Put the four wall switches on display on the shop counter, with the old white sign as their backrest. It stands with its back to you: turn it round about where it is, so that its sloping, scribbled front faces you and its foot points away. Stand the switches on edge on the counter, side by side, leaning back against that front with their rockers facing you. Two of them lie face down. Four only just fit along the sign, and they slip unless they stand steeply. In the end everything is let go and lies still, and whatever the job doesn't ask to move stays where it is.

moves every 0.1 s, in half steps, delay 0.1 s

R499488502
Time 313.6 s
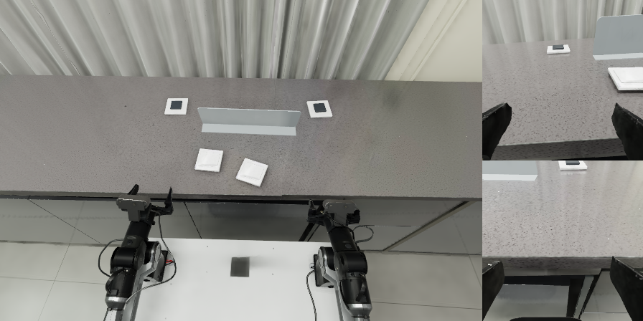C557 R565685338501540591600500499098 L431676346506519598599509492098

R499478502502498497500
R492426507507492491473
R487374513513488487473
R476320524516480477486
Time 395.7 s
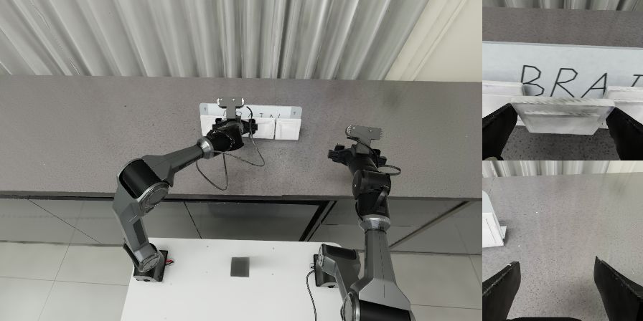C557 R578652366517554582598496482066 L494670405504563578600500494086

hold
L502502501
L502504504
L503510510497500500490
L502516514
L502520520
L505522519
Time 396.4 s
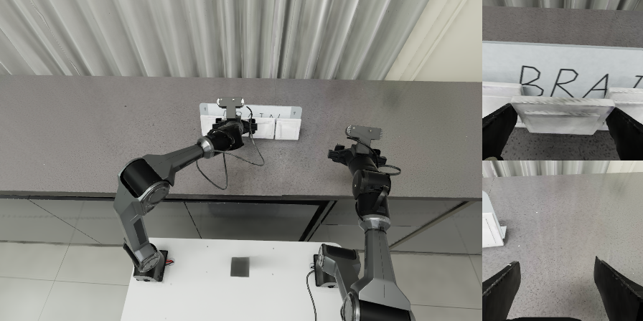C557 R578652366517554582598496482066 L494671406504563577600500495086

L506520515
L506520512
L504516508
L502514507
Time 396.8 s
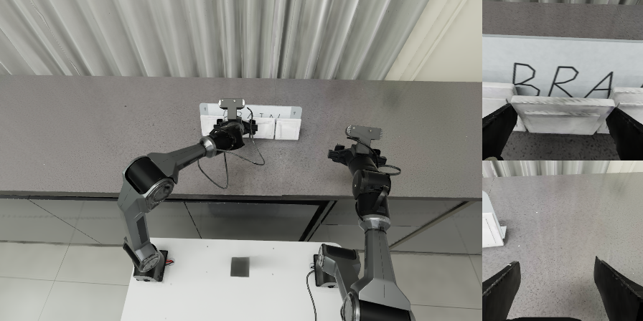C557 R578652366517554582598496482066 L495674408504564577600500494086

L499512504
L498510503
L499508502
L499508502
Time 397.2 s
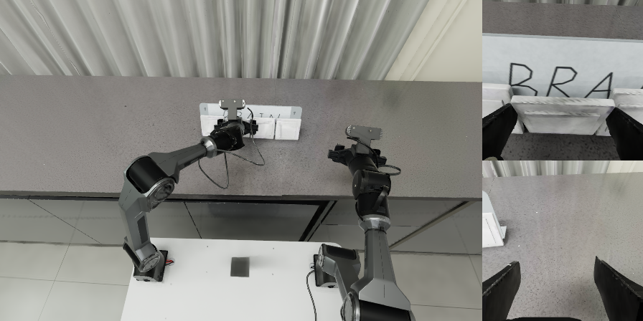C557 R578652366517554582598496482066 L495675408505563577600500494086

L499508502
L499506502
L497504500
hold
hold
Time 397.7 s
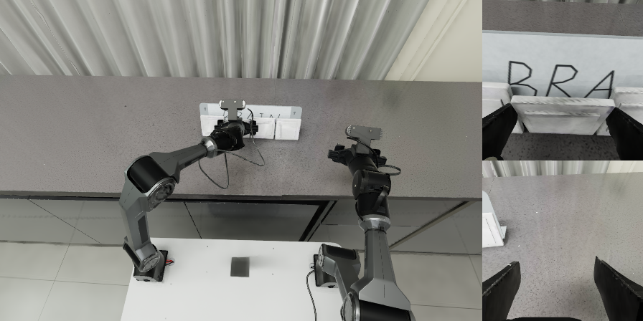C557 R578652366517554582598496482066 L495676409504564577600500494086

hold
L500502500499500502514
L500502500499500502509
L500500500500500500506
hold
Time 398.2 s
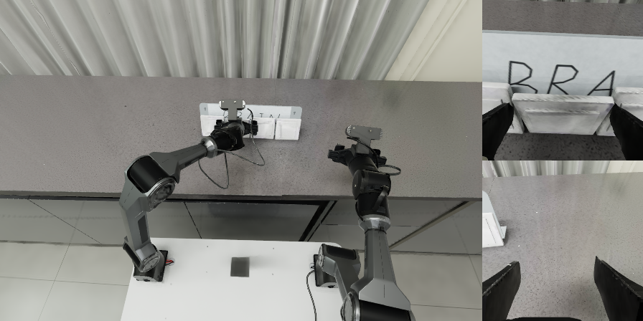C557 R578652366517554582598496482066 L495676409504564577600500494094

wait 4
L498494496
L499486489
L497466472
L496444456
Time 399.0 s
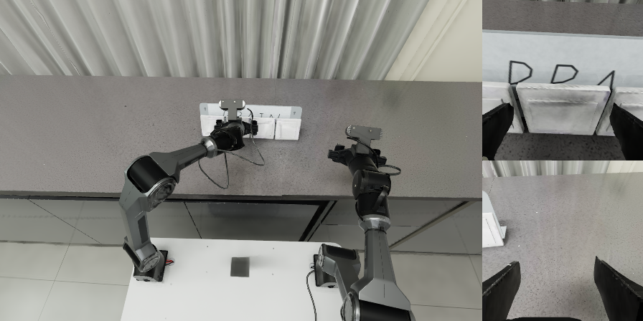C557 R578652366517554582598496482066 L495675408505564577600500494094

L497432439
L496432431
L494438427
L495444425
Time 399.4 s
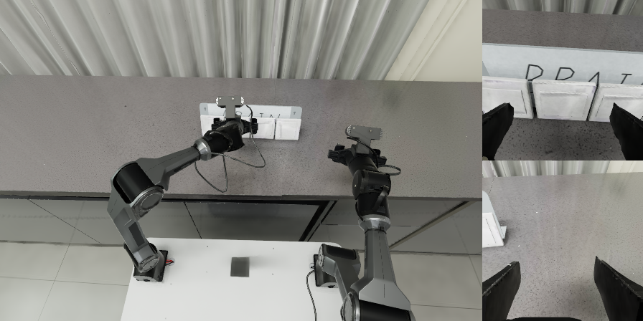C557 R578652366517554582598496482066 L494663400504563578600499495094

L495466445
L499486466
L499502484496502505500
L503510492496504505500
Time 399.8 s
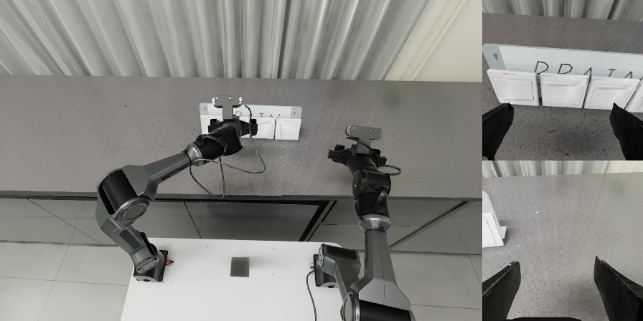C557 R578652366517554582598496482066 L493656392504563578600498496094

L504508495
L505506496
L504506498
L504504498
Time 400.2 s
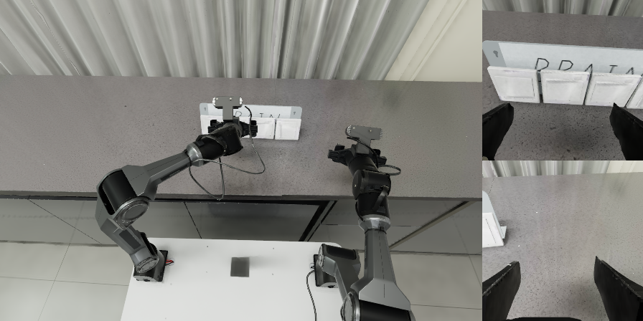C557 R578652366517554582598496482066 L493656391504564577600499495094

L504504498
L504504498
L503504500
hold
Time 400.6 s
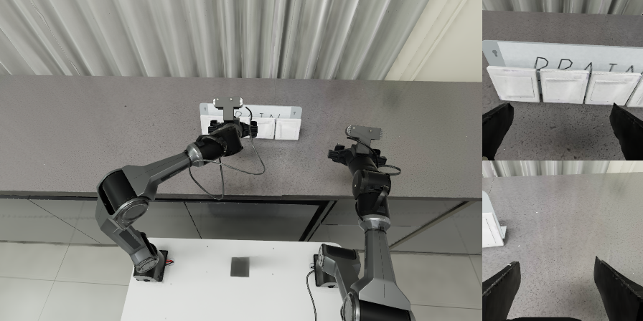C557 R578652366517554582598496482066 L493657391504564576600500494094

hold
hold
hold
hold
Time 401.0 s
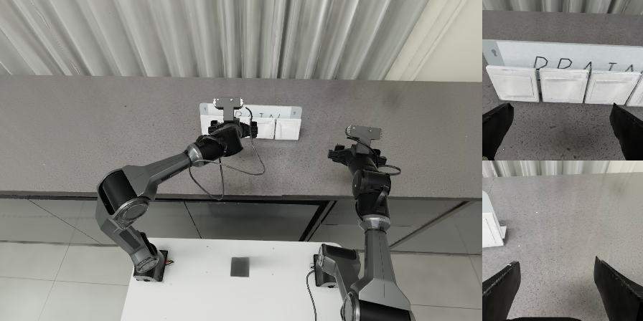C557 R578652366517554582598496482066 L493657391505564576600500494094

hold
hold
hold
hold
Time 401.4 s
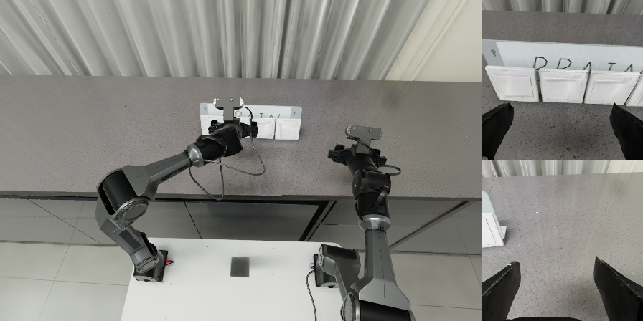C557 R578652366517554582598496482066 L494657391505564576600500494094

hold
hold
hold
hold
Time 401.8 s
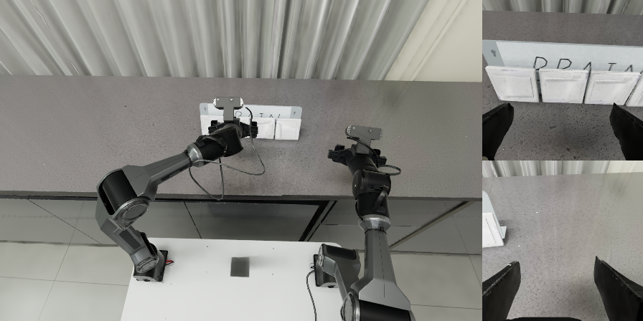C557 R578652366517554582598496482066 L494657391505564576600500494094

hold
hold
hold
hold
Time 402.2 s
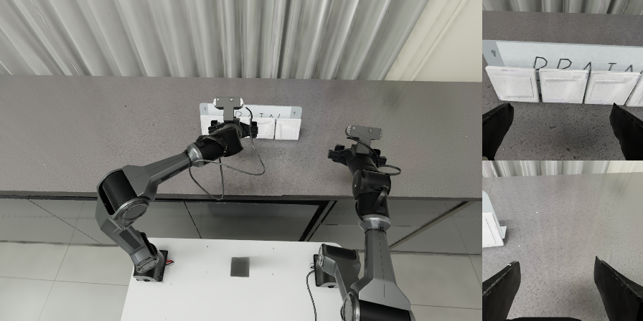C557 R578652366517554582598496482066 L494657391505564576600500494094

done
